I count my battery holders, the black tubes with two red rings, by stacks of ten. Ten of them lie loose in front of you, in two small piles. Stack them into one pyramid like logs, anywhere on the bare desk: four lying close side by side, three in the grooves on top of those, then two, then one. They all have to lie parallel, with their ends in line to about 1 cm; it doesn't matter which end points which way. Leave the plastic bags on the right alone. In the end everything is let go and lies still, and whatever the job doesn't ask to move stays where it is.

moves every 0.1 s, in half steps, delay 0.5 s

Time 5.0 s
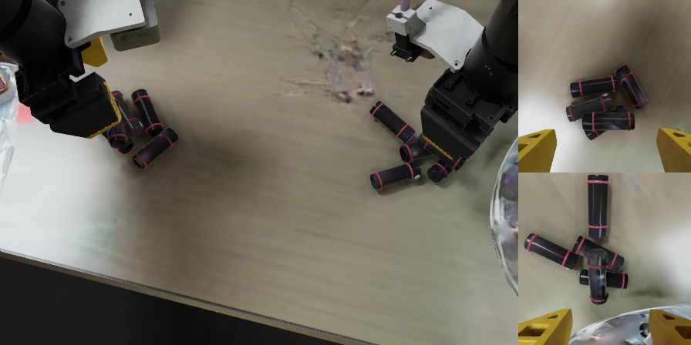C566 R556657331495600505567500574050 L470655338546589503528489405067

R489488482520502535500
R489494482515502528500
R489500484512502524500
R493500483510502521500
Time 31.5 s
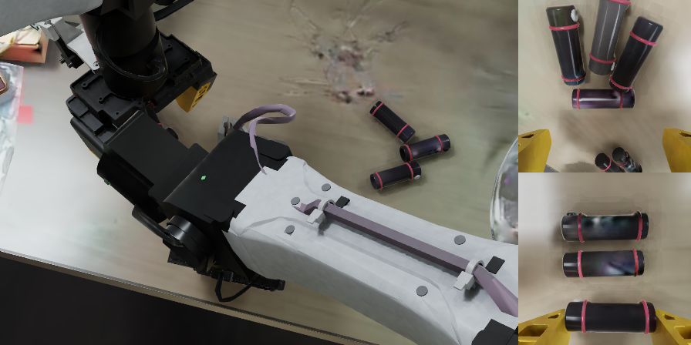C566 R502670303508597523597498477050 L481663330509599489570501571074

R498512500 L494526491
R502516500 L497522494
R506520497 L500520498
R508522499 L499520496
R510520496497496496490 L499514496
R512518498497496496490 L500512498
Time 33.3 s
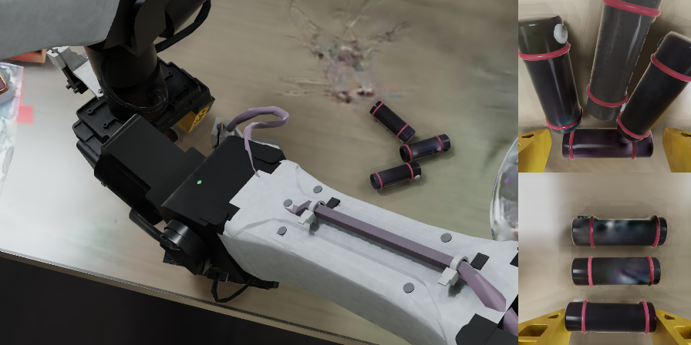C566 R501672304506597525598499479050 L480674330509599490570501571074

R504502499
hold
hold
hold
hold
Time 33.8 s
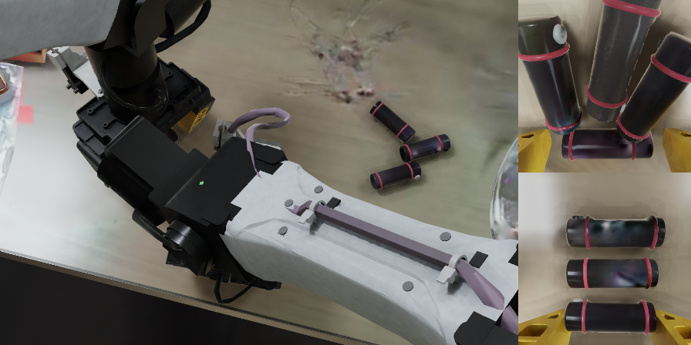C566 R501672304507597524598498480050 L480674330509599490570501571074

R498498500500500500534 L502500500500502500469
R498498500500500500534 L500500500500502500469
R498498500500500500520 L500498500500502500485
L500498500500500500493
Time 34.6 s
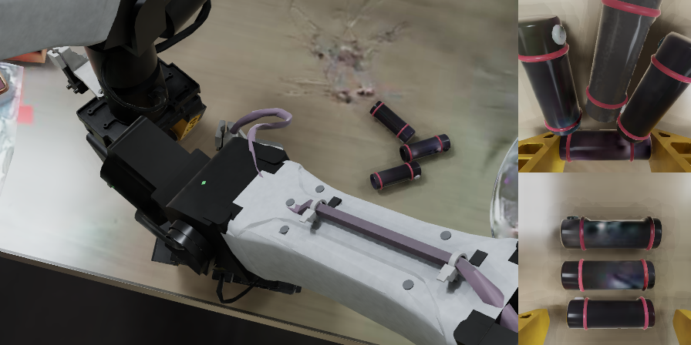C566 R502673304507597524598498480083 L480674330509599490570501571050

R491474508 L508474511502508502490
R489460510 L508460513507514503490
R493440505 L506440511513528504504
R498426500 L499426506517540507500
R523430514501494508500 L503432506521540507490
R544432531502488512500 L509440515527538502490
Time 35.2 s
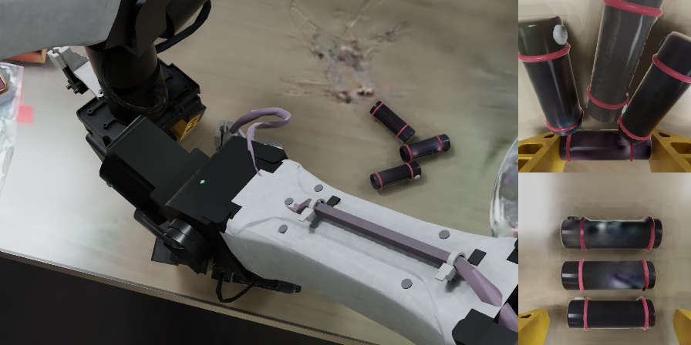C566 R502673304508597523598497480083 L480674330509599489571502571050

R540442532502488512500 L509454517522526500504
R553456526499484506491 L508464509518520501500
R558472519495480505491 L509466505516518499490
R570474521495478505495 L511466502516520499490
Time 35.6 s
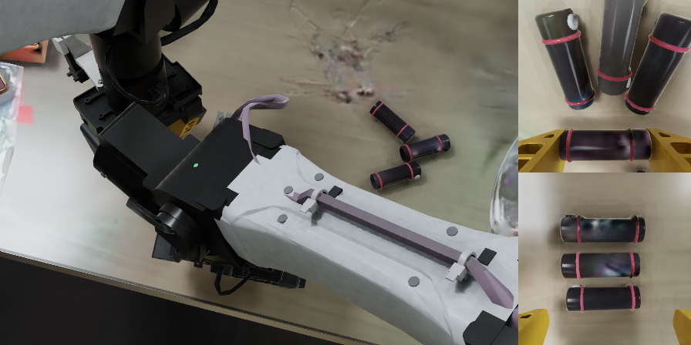C566 R503668303511597521598493481083 L479668328502599488581506559050

R556470519497482507500 L509466503516516499504
R550468522499480506500 L507470495514516500500
R553470524499478508500 L508472487514516502490
R567472527497478507500 L511474480514518502490
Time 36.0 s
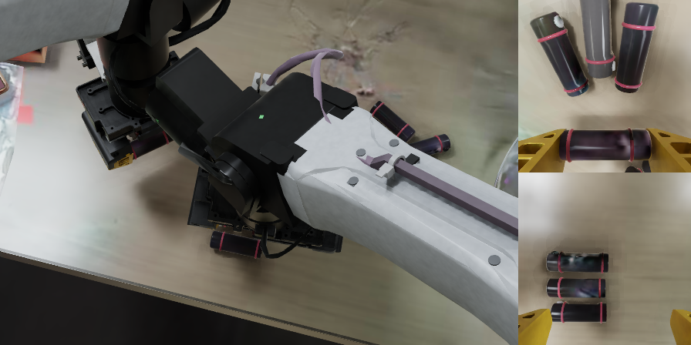C566 R511662309507598521599496483077 L480666328500600492586504550050

R548472520499482506500 L506478485512514502504
R544470519499478506500 L510480478514516502500
R550468520497474507500 L517480467516518501490
R542468519499478508500 L517478469514516500490
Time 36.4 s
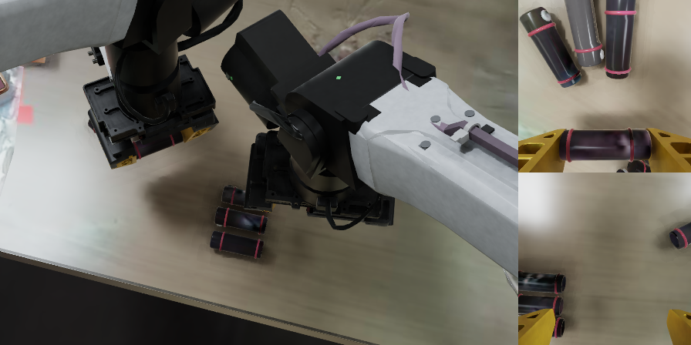C566 R523661314506598517599495489075 L481665327499600496590503543050

R536464522499476508500 L523478458516518499504
R526462522499472508500 L528480449518520499500
R511464518502476510500 L519482458514514500490
R505472515501478508500 L521482458514512500490
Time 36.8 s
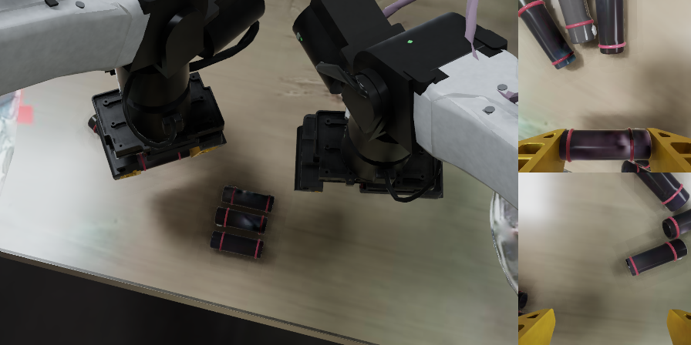C566 R534661319505599513600496497075 L484664321497600499594503533050

R497478509497476507500 L526484451516512499504
R495478509499480506500 L523484456516510499500
R498494511497480507500 L528482451516512497490
R499508506495478505500 L528482451517512495490
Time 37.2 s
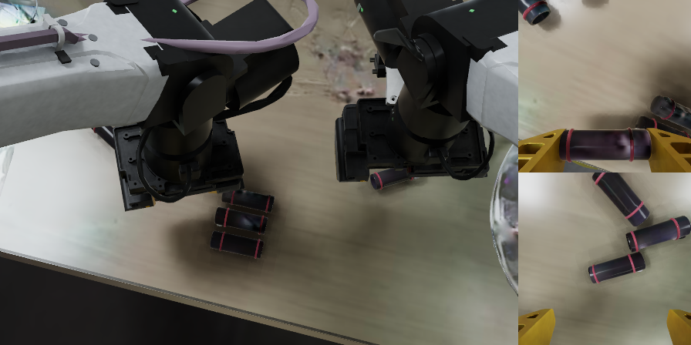C566 R543659322503599511600496506075 L489663312496600504598503520050

R497508507495482505500 L520484462515508495504
R493510505494480503500 L517486467515510495500
R490510504494478503500 L516486473515512495490
R490506504495482505500 L513486480515510495490
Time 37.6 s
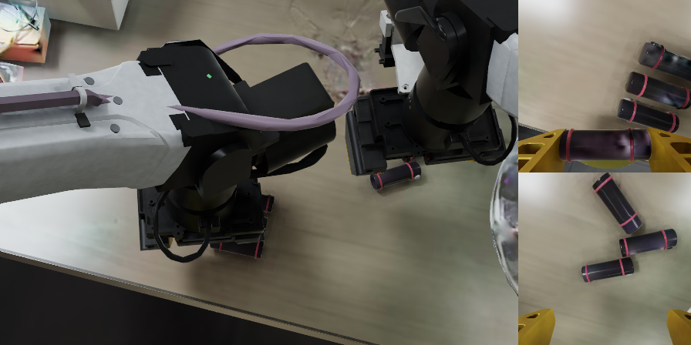C566 R544657323502599510599497516075 L494664304496600508599504511050

R490508504495484505500 L509494492515512495504
R491510506497486505500 L505502503517514495500
R491504506499490504500 L501508508517518495490
R490500504499492506500 L500506510516522497490
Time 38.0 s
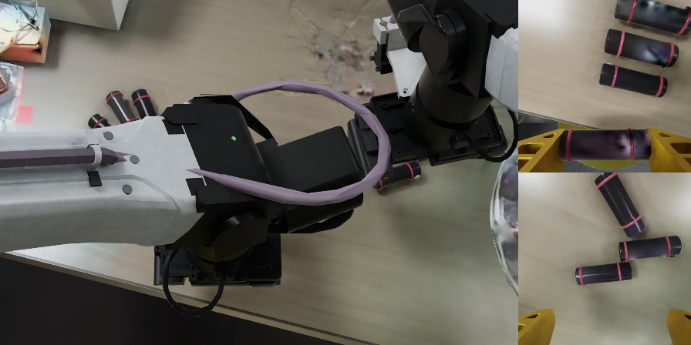C566 R545660323502600507597497523075 L497664297497599512600503503050

R490494504499496506500 L498500512514520498504
R490494504499498506500 L498496512514518498500
R490494504501498506500 L498498514512514496490
R491492506501498506500 L498498514512512496490
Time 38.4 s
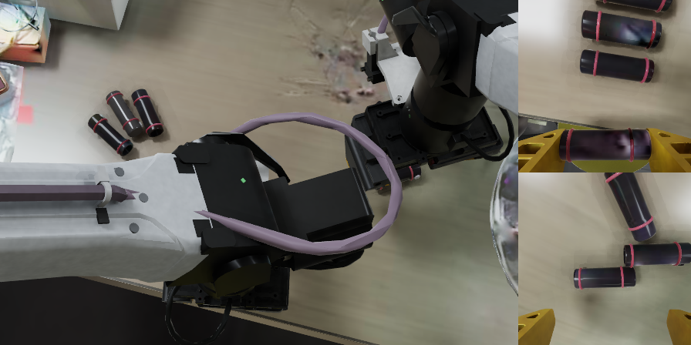C566 R545663323502600503595497531075 L499667294499599517600502495050

R492492503 L498496514510510496504
R495494505 L498492512510508498500
R498498502 L500488510508504499490
L500486510508502497490
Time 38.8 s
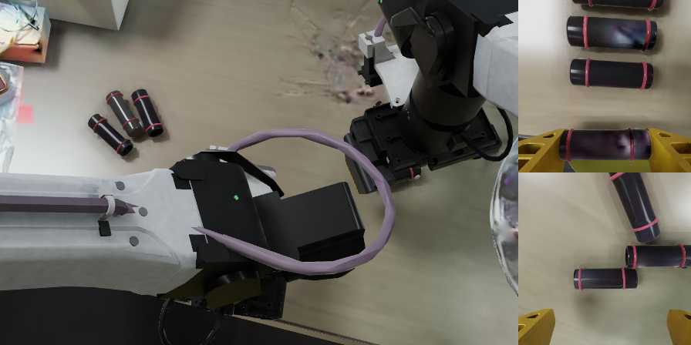C566 R544664323502600503594497533075 L500670295501598520599502486050

L500486510508500497504
L499486508508500497500
L499486508508500497490
L499488508506500497490
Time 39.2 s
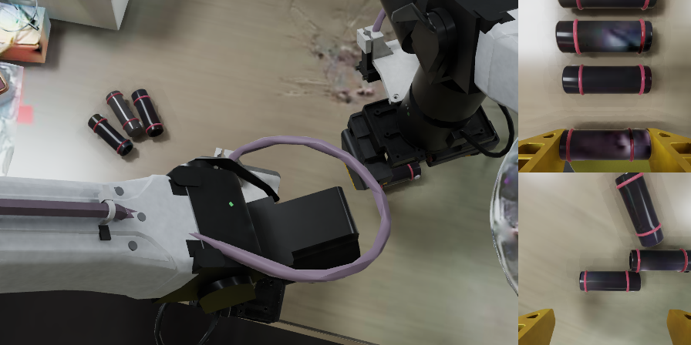C566 R543663324500600503594499533075 L500671296503598522598501481050

L501490506504500497504
L501494504
L500498500500500500490
L500498500
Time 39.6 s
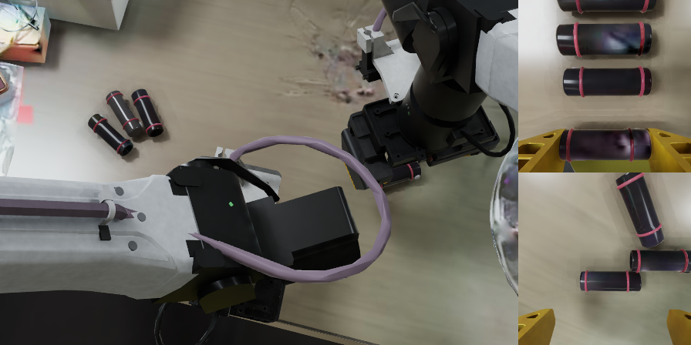C566 R543663324499600503594500533075 L500671296503597523598502480050

L500498500500500500504
R500510500 L500504500
R500520502500502500500 L502512500500500500490
R502528498 L500516502
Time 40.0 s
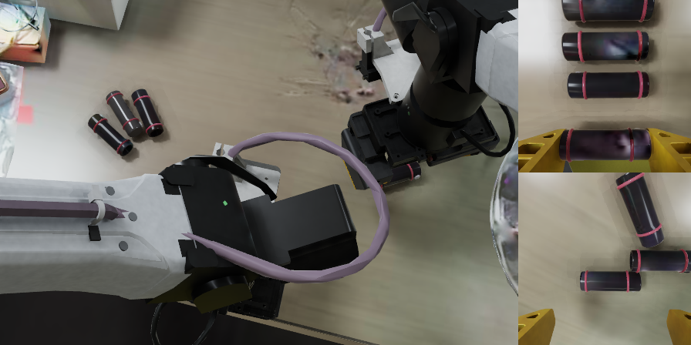C566 R543663324499600503594500534075 L500670297504597525598501480050

R503534493 L498518502498500502504
R506538487 L496520501
R506540485496502499500 L496520503498500502490
R506534485 L494520501
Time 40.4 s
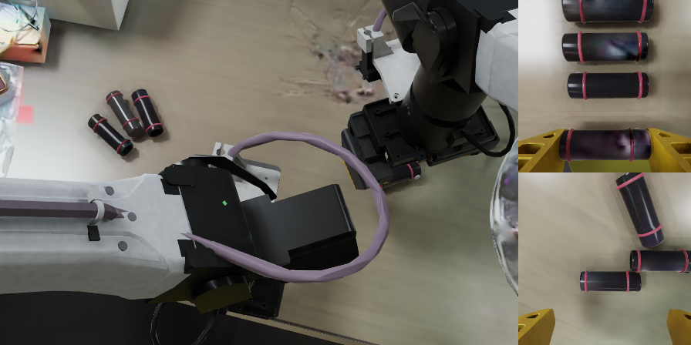C566 R543663324499600503594500533075 L500670297504597525598501480050

R506530485493502497500 L492520501497498507504
R506530485496502499500 L494518503497498507500
R504530487 L495518505497498505490
R504530487 L497518505
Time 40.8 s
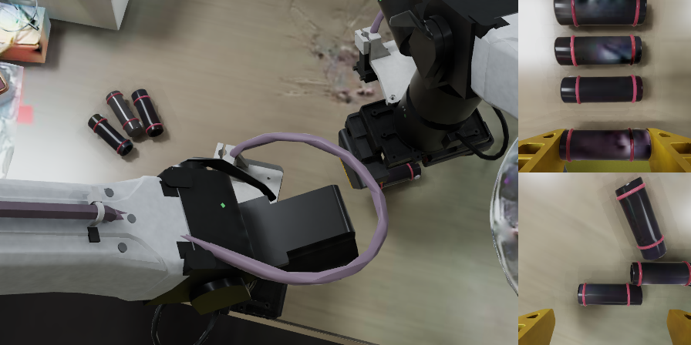C566 R543666325499600505594500533075 L501670297506596526598499480050

R504530489 L495518507497498505504
R504532489493502497500 L495518507497498507500
R504528485493502497500 L495520505497498507490
R504520487 L497520505497498507490
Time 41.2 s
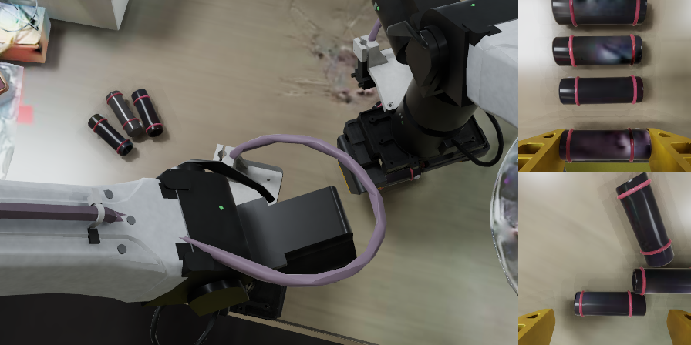C566 R543669325499600505594500533075 L501671297507596526598499479050

R504512489 L497518505497498505504
R504512489 L497518505497498505500
R504512489 L499512504499498504490
R504512489 L500506500
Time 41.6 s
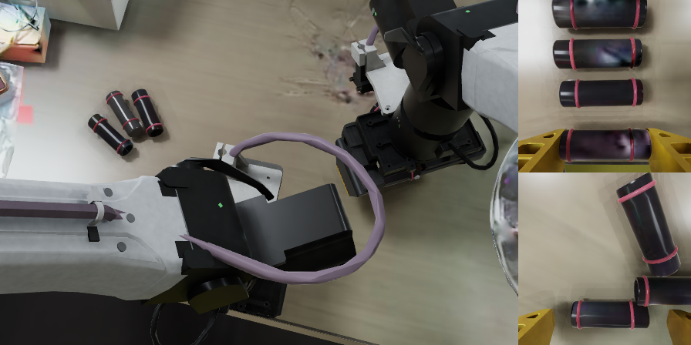C566 R543671325499600504594500533075 L501671298507596526598499479050

R502510489 L504500499500500500504
R503506493 L504496501
R502504498 L504496501500500498490
R500502498 L504496501
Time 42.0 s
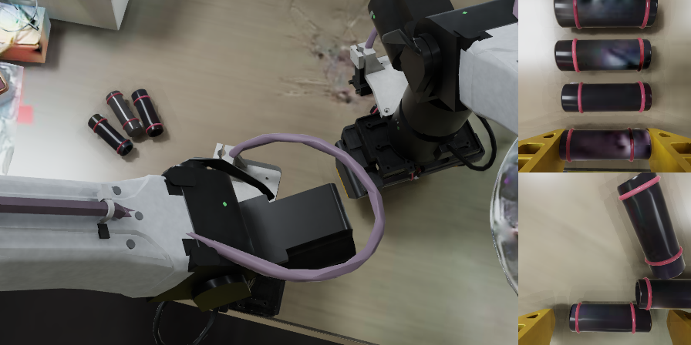C566 R543672325499600504594500533075 L500673298504597525598501480050

L504498501500500498504
L504496501
L504496501500500498490
L504498501
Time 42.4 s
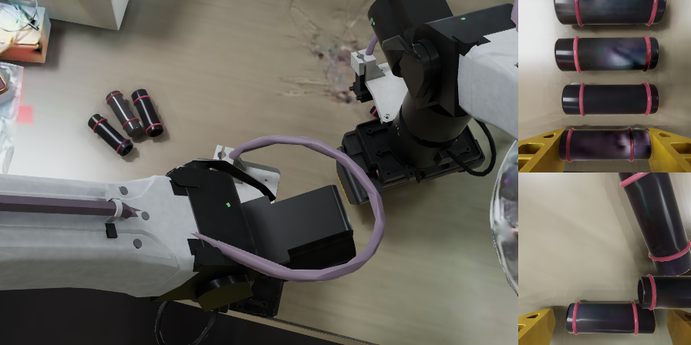C566 R544673324500600502594500533075 L500674298504597525598502480050

L502498500500500498504
hold
L503500508500500500490
L505498515
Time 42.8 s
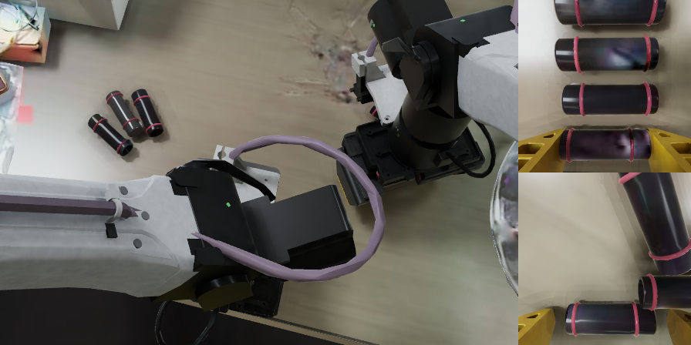C566 R544674323500600502595500532075 L500674298504597525598501480050

L505500519500500500504
L505504517
L502506514498502502490
L504506513
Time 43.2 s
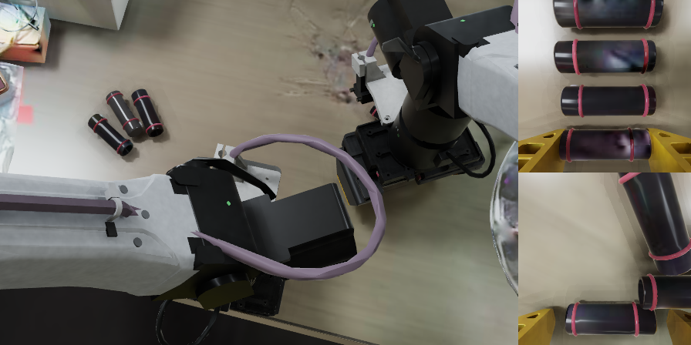C566 R544674323500600502595500532075 L500673298504597525598501480050

L504504513498502500504
L504504513
L501504508498502500490
L500506502
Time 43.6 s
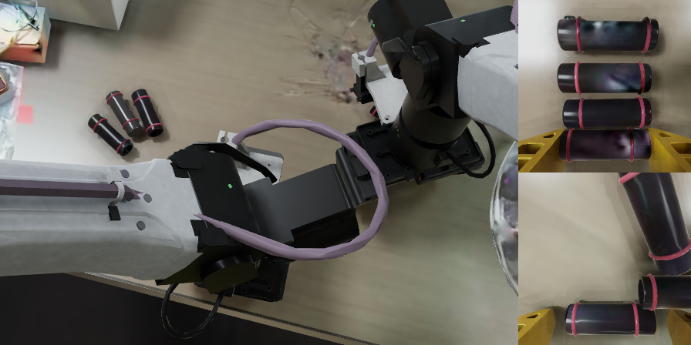C566 R544674323500600502595500532075 L501673302504597526598501481050

L500506498498502502504
L500506498
L500506498498500502490
L500506498
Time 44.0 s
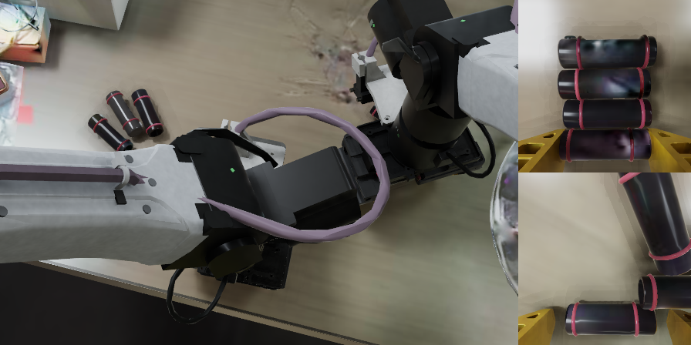C566 R544674323500600502595500532075 L502673304505597526598500481050

L500504498498500500504
hold
L500500498500500500490
hold
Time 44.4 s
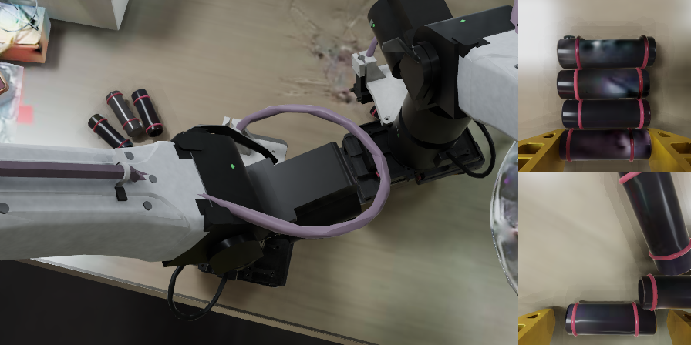C566 R544674323500600502595500532075 L502673305505597526598500480050

L500500500500500500504
R500498500500500500468 L500500500500500500535
R500498500500500500468 L500500500500500500534
R500498500500500500485 L500500500500500500519
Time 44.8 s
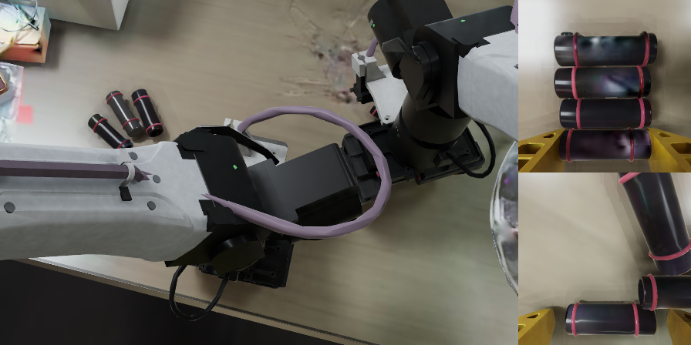C566 R544674323500600502595500532075 L502673304504597525598501480050

R500498500500500500493
R500500500500500500493
R500498500500500500493
R499494504 L502496502
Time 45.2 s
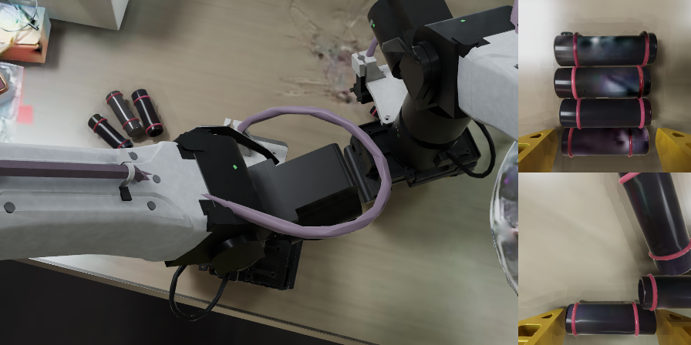C566 R544674323500600502595500532050 L502673304504597525598501480084

R497488509 L507490503
R498476511 L507476505
R496462513 L505466503
R498442511 L498450498
R499426504 L493434497
R488428504511506504490 L478434514503508495500
R477434510517514505490 L469440534505516491500
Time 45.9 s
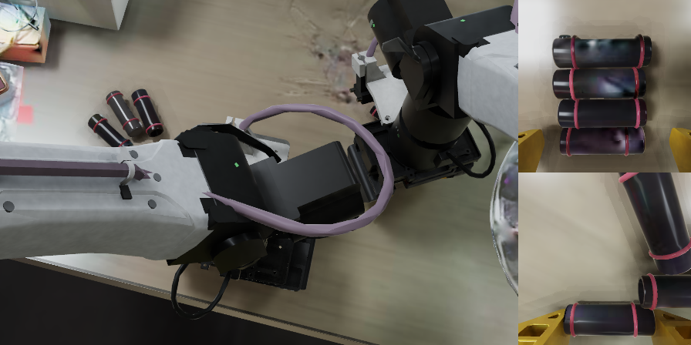C566 R544673323500600502595500532050 L502672305505597525598500480084

R464444506517518505490 L452456551503520493490
R451458498515520504490 L433474550502522498490
R453464496513520504490 L432488540498524502495
R448466492513520504490 L433490538498526502500
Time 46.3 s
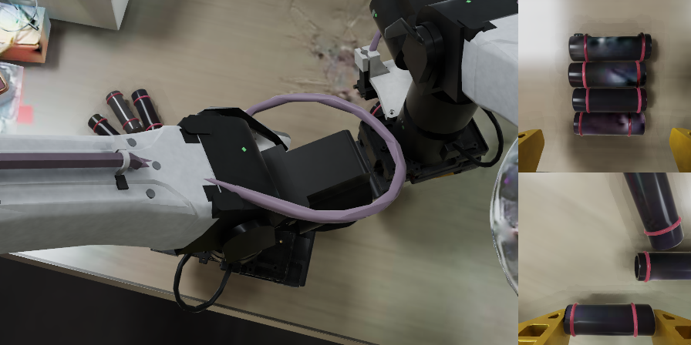C566 R544668322501600498595500532050 L501667304501597523598504480084

R444466491515522504490 L434490540500528500500
R436468491514520502490 L432490540500526500500
R429470486514522502490 L435492537500528500500
R423470487514524502490 L439494535500528500500
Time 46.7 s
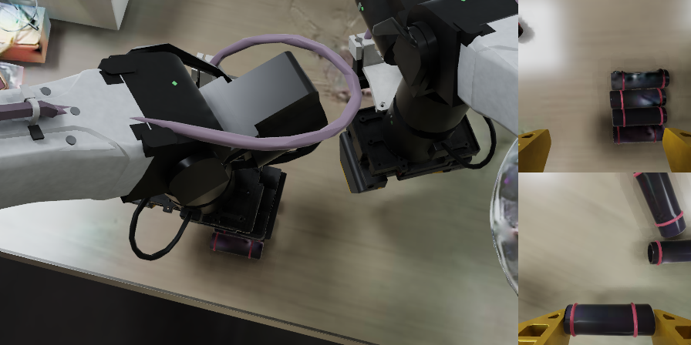C566 R539664321499600503597500526050 L494660314506597525597501475075

R423468491515524504490 L444496530498528500500
R422470493515526504490 L451494524498528498500
R421476491514526502490 L459494521500530498500
R430484492512524500490 L468492515500528498500
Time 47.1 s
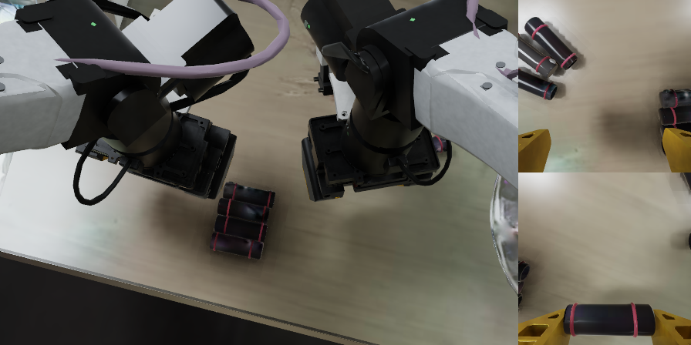C566 R529662317500600506598499519050 L483658323507597524595501468075

R436494491510526498490 L477492510502528498500
R448500492508528497490 L483490507501528496500
R463500496508524497490 L490490504501524496500
R477508506508524497490 L494500501501524496500
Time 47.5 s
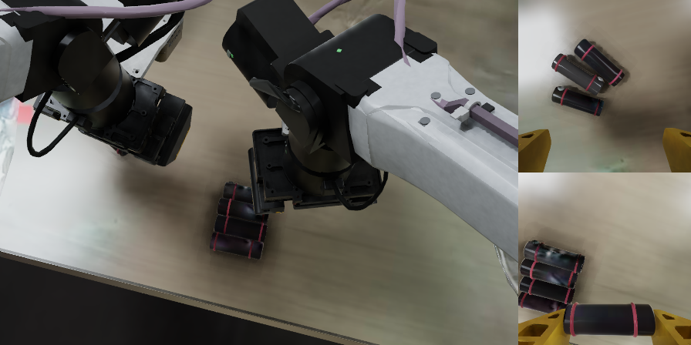C566 R515658313499599513600500509050 L472658332508597523591502458075

R486518513510526496490 L498508500501526496500
R495526517510526496490 L500516498501526496500
R495526517512524496490 L498524490498524498500
R500526512510520496490 L497528482496522499500
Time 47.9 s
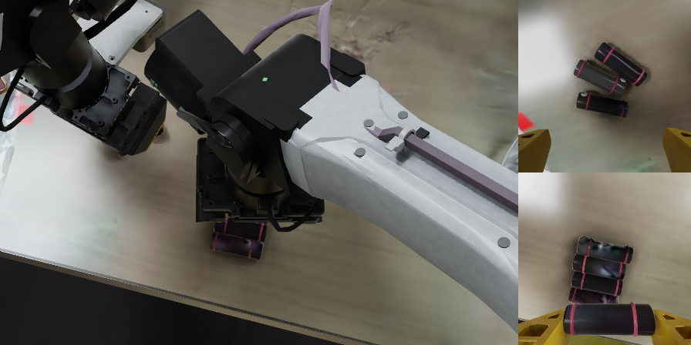C566 R505658310500599516600500501050 L468658334510597521586502450075

R506530509505516493490 L497530482494518499500
R508532509503514491490 L497530482494514501500
R508532511503512493490 L497530484494512501500
R506528513505510493490 L497530482494510501500
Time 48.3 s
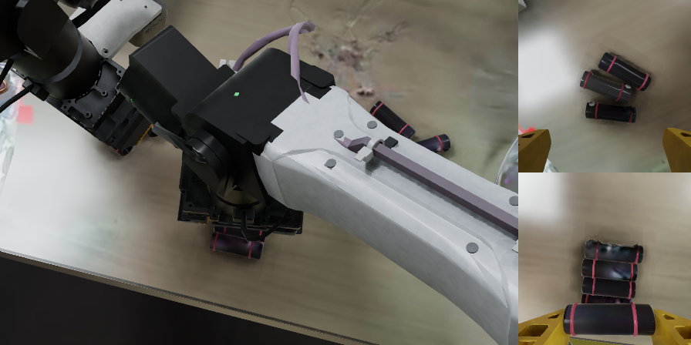C566 R503660311502598519599500490050 L468658336514596523580502441075

R508522509503506493490 L497526482494508499500
R507520505501504494490 L495522483494504499500
R507518505501504494490 L495518483494502499500
R507518503501502494490 L495516485494502499500
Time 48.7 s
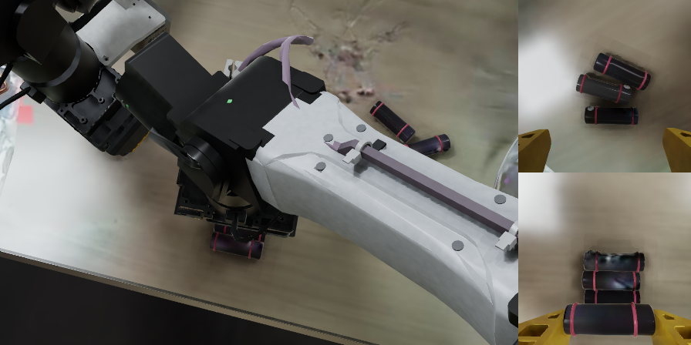C566 R503662312504597522598500482050 L468660336516596522575502434075

R507518503501502494490 L497516484494502499500
R507518503501502494490 L497516484494502499500
R507514503 L498512486
R504508501 L499508492
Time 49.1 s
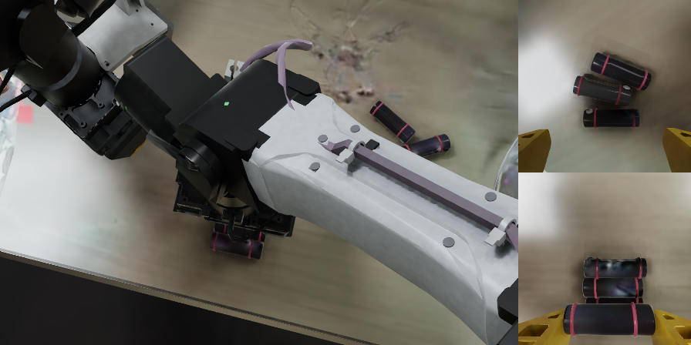C566 R503663313504597523598501480050 L468662336516596521573502432075

L499502496
hold
hold
hold
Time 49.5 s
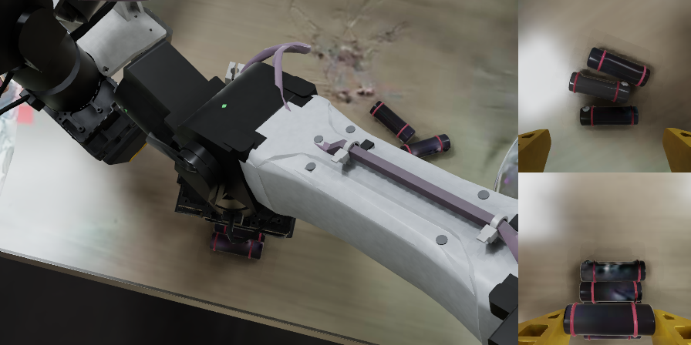C566 R503664313506597523598499479050 L468663335517597519573501432075

R500506502 L500508500
R501512504 L500516502500498500500
R501516506 L498524500
R503516504498498498490 L497528496
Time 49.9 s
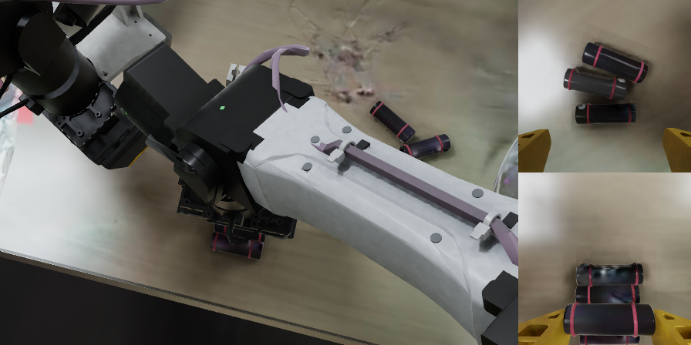C566 R504665313507597524598498479050 L468664334517597518573500431075

R503514504 L497528496
R503510506 L497526496
R503506504 L498516498
R505506503 L498514498
R505504505 L500514500
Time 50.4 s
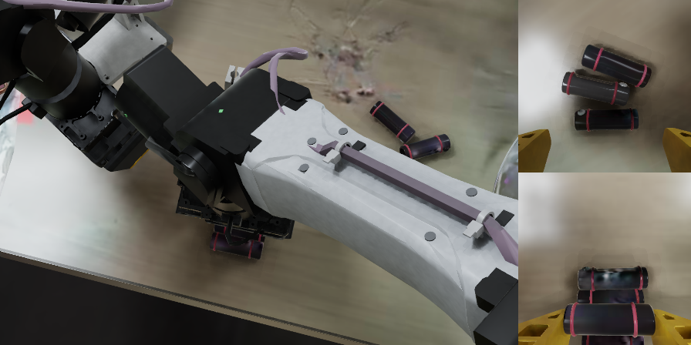C566 R503667314507597524598498479050 L468667335518597519573500431075

R505504505 L500514500
R505504507 L500516498
R506502509 L500516502
R506502509 L500518502
